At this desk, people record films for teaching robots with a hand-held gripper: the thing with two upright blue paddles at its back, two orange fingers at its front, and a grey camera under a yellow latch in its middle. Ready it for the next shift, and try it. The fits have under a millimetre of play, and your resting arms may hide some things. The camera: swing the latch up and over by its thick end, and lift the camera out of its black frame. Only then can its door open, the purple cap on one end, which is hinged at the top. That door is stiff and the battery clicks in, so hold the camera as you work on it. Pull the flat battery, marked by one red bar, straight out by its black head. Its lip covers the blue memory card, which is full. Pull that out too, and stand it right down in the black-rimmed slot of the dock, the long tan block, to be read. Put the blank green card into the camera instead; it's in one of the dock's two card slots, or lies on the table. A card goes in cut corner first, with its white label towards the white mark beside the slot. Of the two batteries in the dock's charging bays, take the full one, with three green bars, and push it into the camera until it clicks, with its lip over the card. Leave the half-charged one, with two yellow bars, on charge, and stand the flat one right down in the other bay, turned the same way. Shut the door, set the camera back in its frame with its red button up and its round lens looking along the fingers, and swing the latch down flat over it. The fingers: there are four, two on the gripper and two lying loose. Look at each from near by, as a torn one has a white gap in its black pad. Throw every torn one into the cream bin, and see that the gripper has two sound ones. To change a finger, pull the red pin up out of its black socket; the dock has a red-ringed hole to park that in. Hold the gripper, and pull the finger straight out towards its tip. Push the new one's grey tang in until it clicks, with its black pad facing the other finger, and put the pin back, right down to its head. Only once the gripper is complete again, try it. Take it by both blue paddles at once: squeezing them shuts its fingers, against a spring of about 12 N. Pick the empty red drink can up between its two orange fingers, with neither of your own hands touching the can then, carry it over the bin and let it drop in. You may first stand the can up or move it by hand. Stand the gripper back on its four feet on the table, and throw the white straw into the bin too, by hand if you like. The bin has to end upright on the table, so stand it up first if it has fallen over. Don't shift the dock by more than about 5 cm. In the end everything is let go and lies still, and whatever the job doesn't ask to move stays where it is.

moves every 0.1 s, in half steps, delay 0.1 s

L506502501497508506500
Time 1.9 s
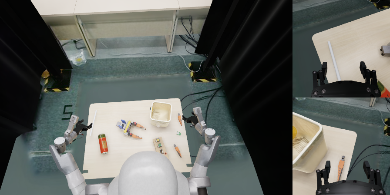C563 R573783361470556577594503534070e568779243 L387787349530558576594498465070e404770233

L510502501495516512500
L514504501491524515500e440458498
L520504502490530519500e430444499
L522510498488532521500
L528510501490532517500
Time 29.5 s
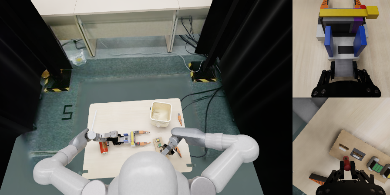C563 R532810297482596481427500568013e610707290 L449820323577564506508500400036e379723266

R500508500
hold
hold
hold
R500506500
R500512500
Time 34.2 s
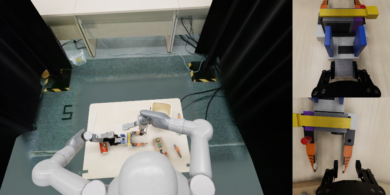C563 R484809337483599498487500599037e566720312 L443820322577563505507500400036e378722265

R486514503500504500500 L496500504
R488510503 L496502504
R490510499498504500500e486496503 L496502504
R490508501e486494503 L496500504
R493508507502502498500 L496500504
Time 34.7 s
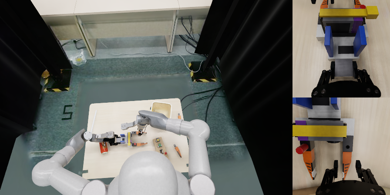C563 R482813337483599497491501600037e562722312 L443820322577563505507500400036e378722265

R491506505502504500500 L496502504
R494504499 L496502504
R494500497 L496500504
R496498498 L496500504
R496498498 L496502504
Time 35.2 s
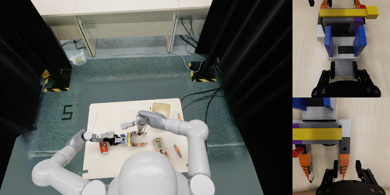C563 R481814338483599499493500600037e561723312 L443820322577563505507500400036e378722265

R496498498 L496502504
R496498498 L496500504
R496498498 L496500504
R496498498 L496502504
R496498498 L496502504
L496500504
L496500504
L496502504
L496502504
R500512496 L496500504
R501526494 L496500504
R499534494 L496502504
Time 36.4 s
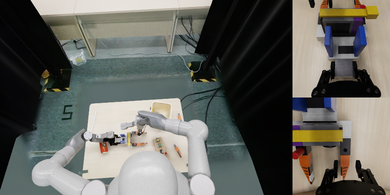C563 R481815338483599499493500600037e561724312 L443820322577563505507500400036e378722265

R498534496 L496502504
R500526498 L496500504
R500518498 L496500504
R502508502500500498462 L496502504
R502504500500500498462e496492502 L496502504
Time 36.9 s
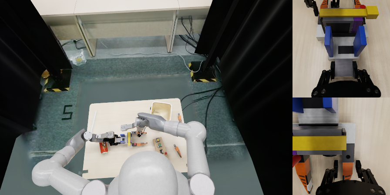C563 R480821337483599498493501600031e559727311 L443820322577563505507500400036e378722265

R502502500500500500475 L496500504
R504502502500498500482 L496500504
R504502502500500500481 L496502504
R504502500500500498481 L496502504
R514500501 L496500504
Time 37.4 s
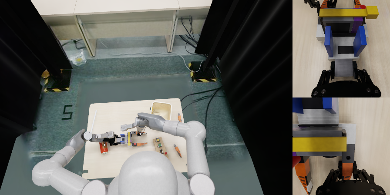C563 R480821337483598498493501600019e559726311 L443820322577563505507500400036e378722265

R524500502 L496500504
R540500504 L495502506
R548500506 L495502506
R546458506 L495500506
R541416508 L495500506
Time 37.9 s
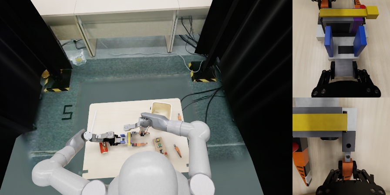C563 R487820337484599498493501600019e565724311 L443820322577563505507499400036e378722265

R527390515502502502490 L495502506
R517384516502504502490 L495502506
R511382515502504500490e522418500 L495500506
R511382515504504500490e516412498 L495500506
R531396531504508498490 L495502506
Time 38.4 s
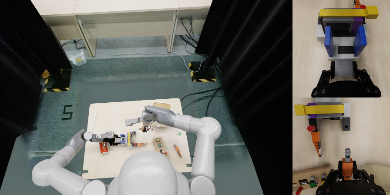C563 R491794338483598497495502600019e574709312 L443820322577563505507499400036e378722265

R548408541504512498490 L495502506
R560446550504514500490 L495500506
R562480550502512500490 L495500506
R566498548500512500490e527474487 L495502506
R541498532502508500490e513476491 L495502506
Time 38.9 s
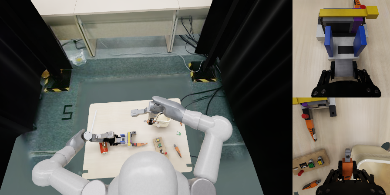C563 R503780347483598500504501600019e581697309 L443820322577563505507499400036e378722265

R541500534502508498490 L495500506
R543504532500508500490 L495500506
R547506537502510500490 L495502506
R538504528502508500490 L495502506
R530504521 L495500506
